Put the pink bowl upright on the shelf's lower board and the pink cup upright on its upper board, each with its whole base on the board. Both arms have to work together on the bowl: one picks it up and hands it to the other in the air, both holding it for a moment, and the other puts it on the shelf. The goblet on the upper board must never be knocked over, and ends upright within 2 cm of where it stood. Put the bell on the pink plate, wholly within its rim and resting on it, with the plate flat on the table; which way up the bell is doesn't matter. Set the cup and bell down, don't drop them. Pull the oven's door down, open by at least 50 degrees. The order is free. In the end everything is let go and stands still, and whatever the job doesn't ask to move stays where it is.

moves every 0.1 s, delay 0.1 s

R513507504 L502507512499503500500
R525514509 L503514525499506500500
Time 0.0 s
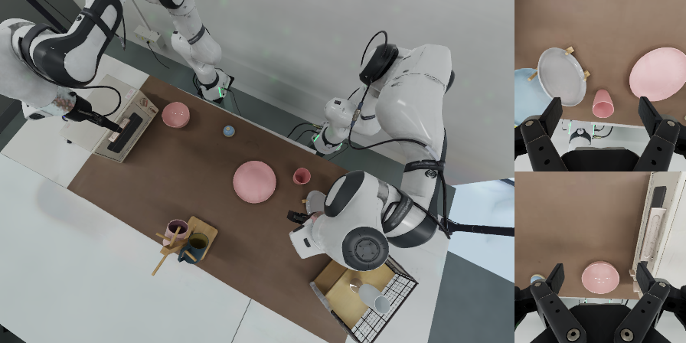C578 R366657326503600505409501542088e418605428 L545659242500600509406497533088e602604341

R537520513499499500500 L505519537498508500500
R534516513 L506515534497507500500
R539516518 L509515539496508500500
R541516520498500501500 L511516541495509500500
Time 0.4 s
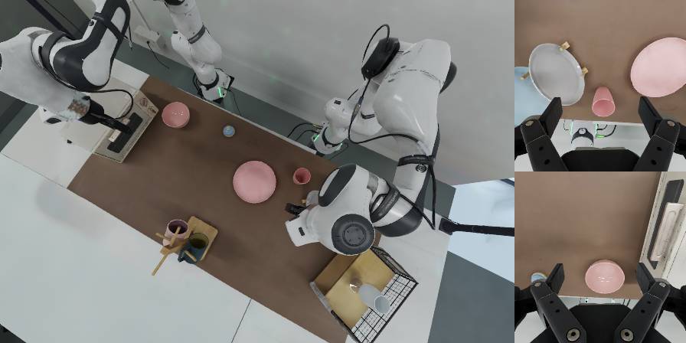C578 R373662327504600506408501540088e420604431 L544664248501600509407497538088e604603345

R545520522 L512520545495511500500
R537516518 L511517537495509500500
R538518519497500501500 L511518537495509500483
R539518519497500501500 L512519538495509500483
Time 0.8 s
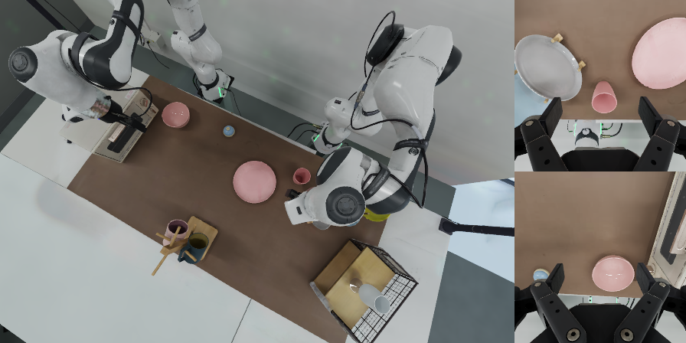C578 R383667331503600507408501539088e424602438 L545669259502600507411498545087e609603355

R544521520497500501500 L512523541495509500485
R537517517497500501500 L510518534496507500500
R539517518497500500500 L510519535495508500481
R540518518497500500500 L510520536495509500481
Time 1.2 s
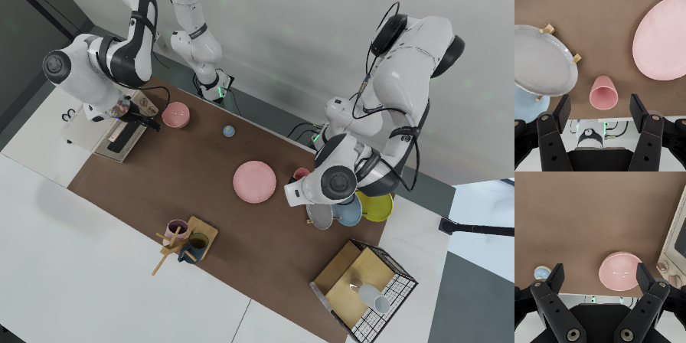C578 R393672335502600506407499537088e427602445 L547675268503600506414499551071e613603364

R544520519496500499500 L510523539495510500482
R537516516496501499500 L509519532495508500500
R538517517496501500500 L510520533495509501490
R540517518497500500500 L510522533495509501490
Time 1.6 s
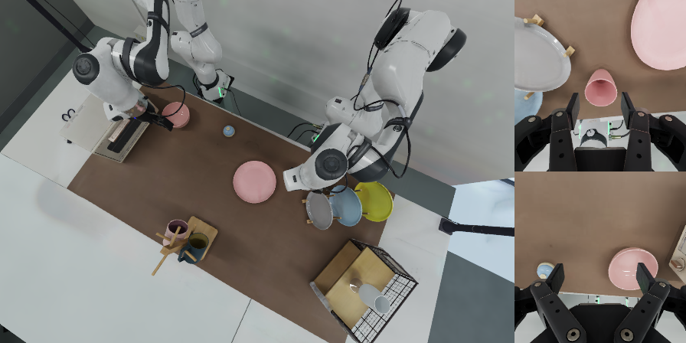C578 R402678338502600506407499536088e430602450 L548682278504600504418501558052e618605371

R545520519497500500500 L510526537495510501491
R537516516497500499500 L509520530495508501500
R538517517496501499500 L508523530495509501500
R539517518496501499500 L508525530495509502500
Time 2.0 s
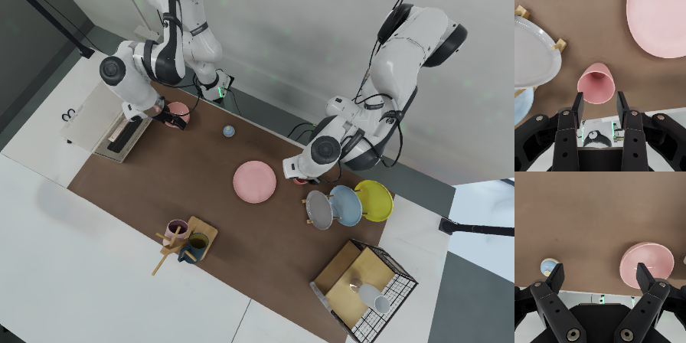C578 R413683342501600506406499534088e432602455 L549689286505600501423503564042e622607377

R543520519496501499500 L508530532495510502500
R536515517497500500500 L507524526496508502500
R536516517496500500500 L507528521497506502500
R538518517496500499500 L506532516497505503500
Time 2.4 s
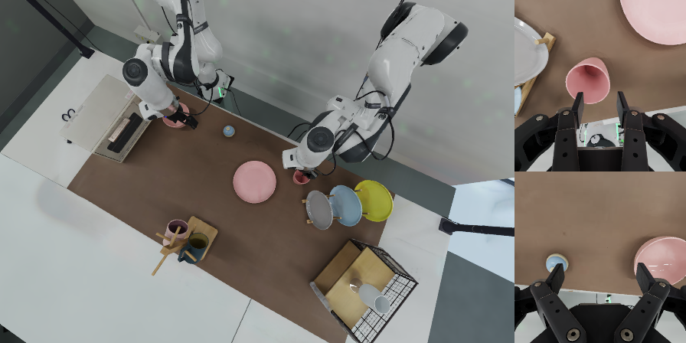C578 R422689345501600505406499533088e434603459 L550697293506600498428506569042e627609382

R542521518496500499500 L505539514498504503500
R534517517497501499500 L504531512498504503500
R535517517497501500500 L502519510499503503500
R536518517496501499500 L500506507499502503500
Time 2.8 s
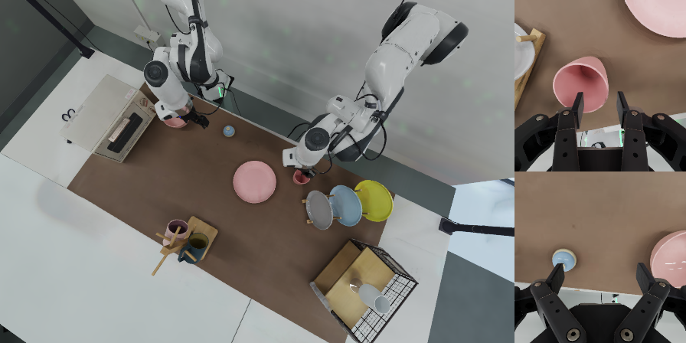C578 R432695348500600505405499532088e435604463 L552708296507600497430507571042e628610383

R540522518496500499500 L499499506499501503500
R532517516496500499500 L498497505499501503500
R532519517497501500500 L498497505499501503500
R533521516497501499500 L499497505499501503500
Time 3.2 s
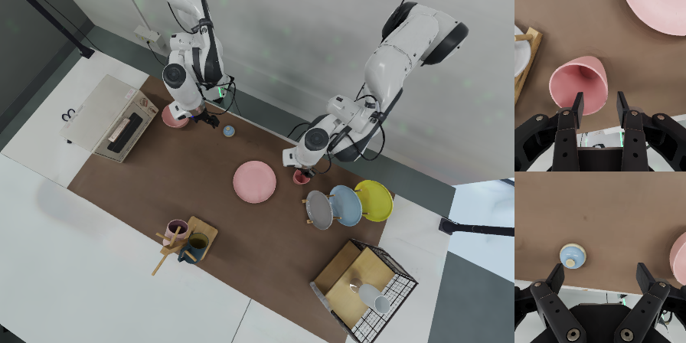C578 R442701352500600504405499530088e436604465 L552709296506600496431507572042e628610383

R538525517496501499500 L500498504
R530520515497501499500 L501499503
R529523515497501500500
R529525514497501499500
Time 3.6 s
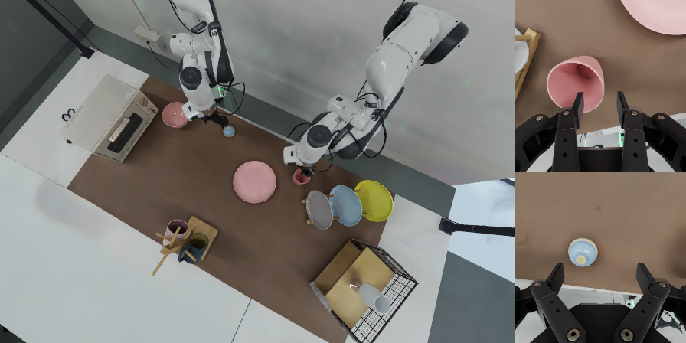C578 R451708355500600504404499530088e436604466 L552708298504600495431506572042e630611385

R531529514497500499500
R527525512
R521526509
R516525506
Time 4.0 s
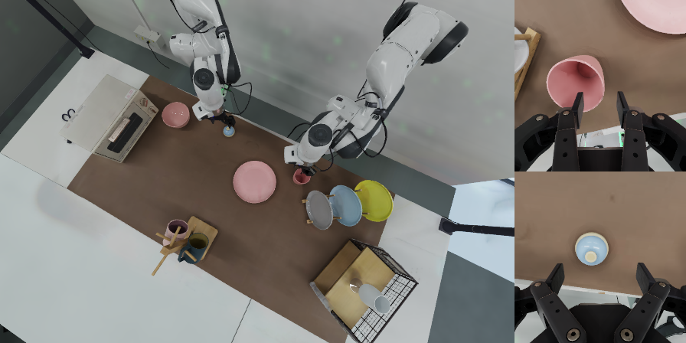C578 R457715358499600502404498528088e437605466 L552708298504600495431506572042e631612386

R513525504
R512524503
R512521502
R512518502
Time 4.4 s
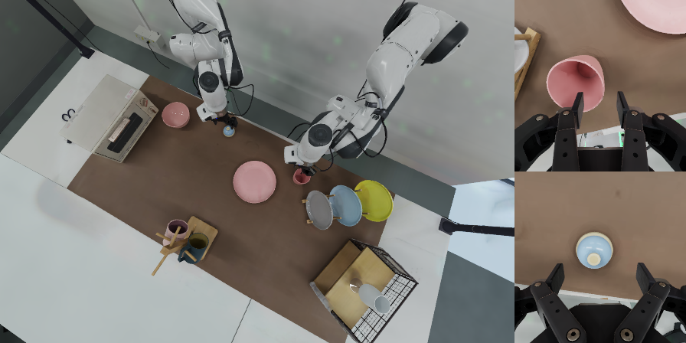C578 R459721359499600501404498528088e437604464 L552708298504600495431506572042e631612386

R512515502
R512514502
R512514503
R511514503
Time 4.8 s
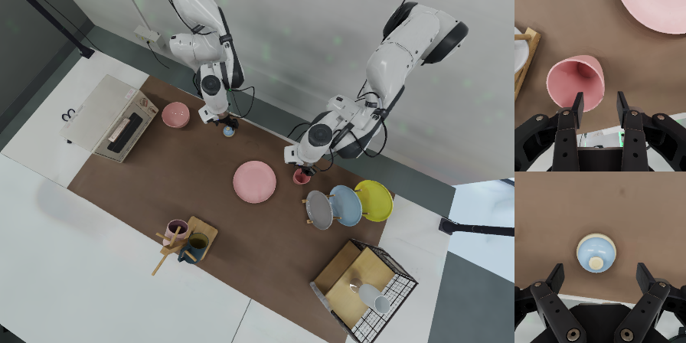C578 R460725359499600502404498528088e437604462 L552708298504600495431506572042e631612386

R510511503
R509508502
R509505502
R509504501
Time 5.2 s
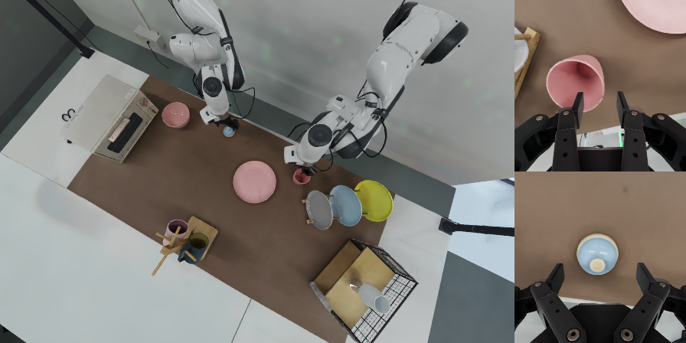C578 R460727360499600502404498528088e437604460 L552708298504600495431506572042e631612385

R509504502
R509504502
R507504502
R504503501
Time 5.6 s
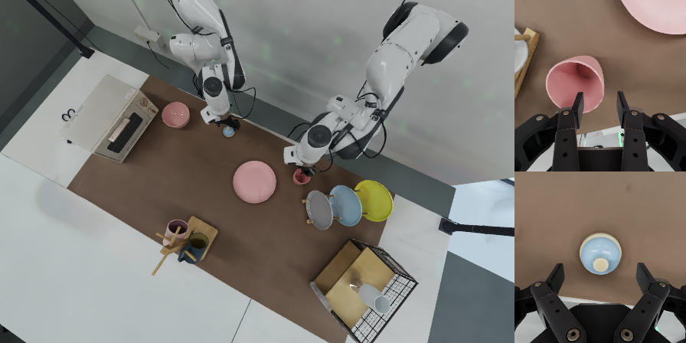C578 R462728360500600501404500529088e437603460 L552708298504600496431506572042e630611385

R502502500
hold
hold
hold
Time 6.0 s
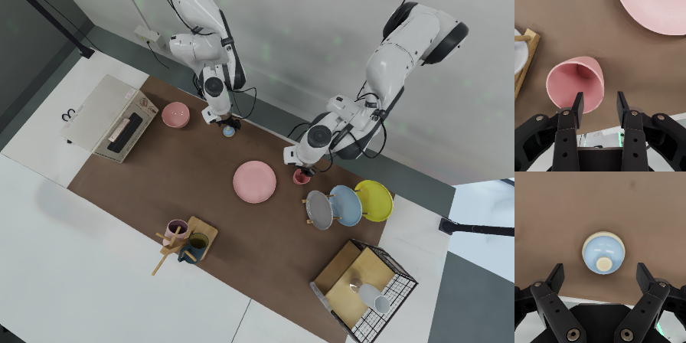C578 R463728360500600501404500530088e437603459 L552708297504600496431506572042e630611385

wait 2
R499510500 L501511500
R498521501 L501522500
R497530502 L501531500
R498535503 L502538500
R499531502 L502535501
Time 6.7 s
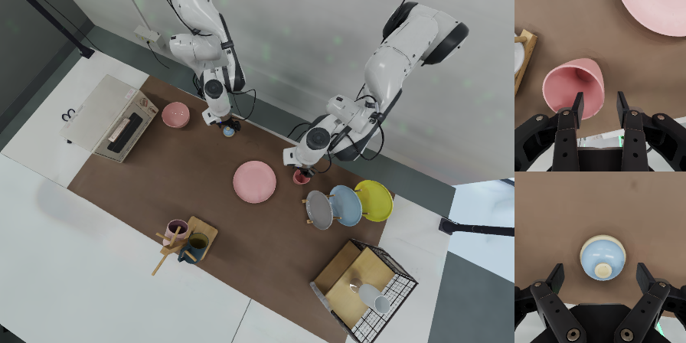C578 R462733360501600500405501530088e437603456 L552712297504600496431505572042e629610383

R499525500 L502529502
R499517499 L502519502
R497511498 L501511502
R496505498499499502495 L501505502
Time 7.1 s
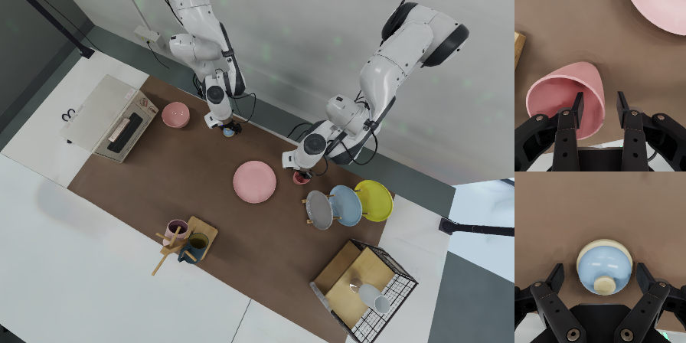C578 R463741361502600502405502530088e437602450 L552720297504600497431505572042e626608380

R495502498499499502495 L501503502
R495499498499499503488 L501503502
R495497499499499503492 L501503502
R495497499499499503487 L501503502
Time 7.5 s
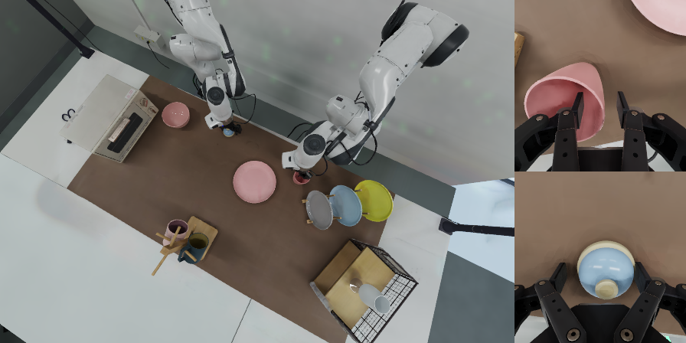C578 R464742361503600501405502531080e437602448 L552720297504600497431505572042e626608379

R494496500499498503493 L502502502
R494496500500498503460 L502501502499500500460
R493495502500498503460 L501499501499499500460
R493495502500498503460 L501498500499499500460
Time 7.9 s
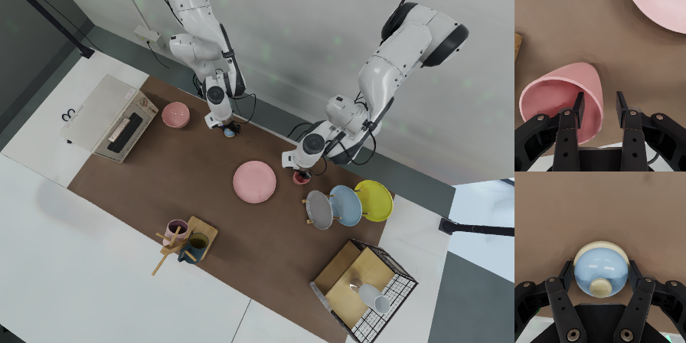C578 R464741360503600501405502531068e437602449 L552721297504600496432506573032e626608380

R500500500500500500460 L500500500500500500500
R500500500500500500460 L500500500500500500517
R500500500500500500460 L500500500500500500517
L500500500500500500517
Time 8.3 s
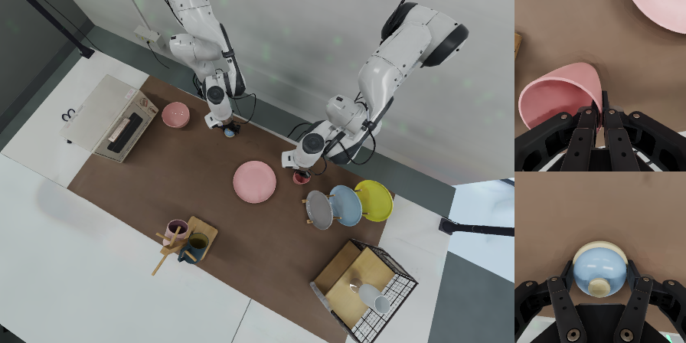C578 R464741360503600501405502531066e437602449 L552722297504600496431506573012e626608380

L500500500500500500506
hold
hold
L500500500500500500476
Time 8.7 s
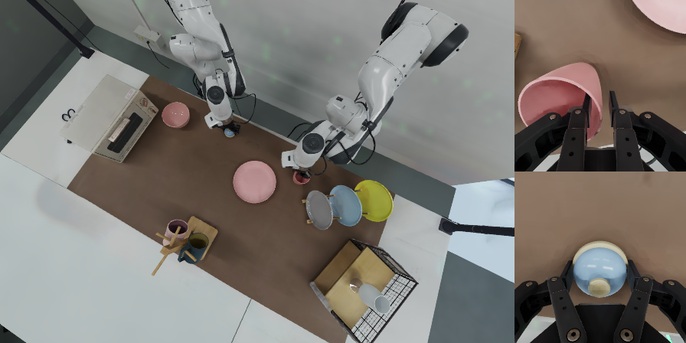C578 R464741360503600501405502531066e437602449 L552722297504600496431506573023e626608380

L500500500500500500476
L500500500500500500478
L501500500500500500493
L501500500500500500494
